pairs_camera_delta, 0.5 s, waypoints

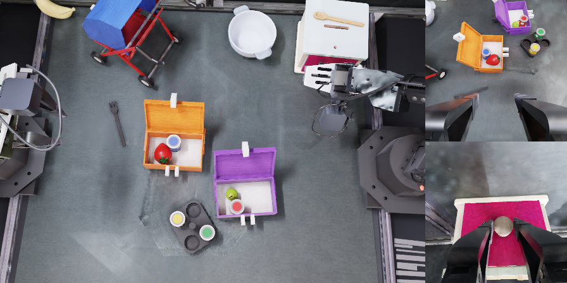R 282 -167 959, 6 -23 97, -99 -12 4, 23. L -275 -26 705, 61 21 76, -2 97 -25, 42. Camera 939, 1 -26 -97

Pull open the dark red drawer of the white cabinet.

R: position x=-10 y=+63 z=-17 rotation rx=+0.0 ry=-0.3 rz=+0.3 grip=-23 | L: position x=-1 y=+0 z=+1 rotation rx=+0.0 ry=-0.1 rz=+0.0 grip=+1
